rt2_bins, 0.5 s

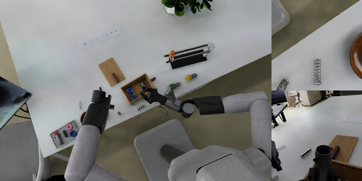R 450 46 156, 75 64 -17, 61 -76 -23, 25. L 469 270 64, 1 -1 -100, 54 84 0, 30. Camera 283 172 1120, 20 -9 -98, -41 -91 0

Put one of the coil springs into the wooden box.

0 128 128 128 128 128 128 211 123 131 120 128 128 128 144
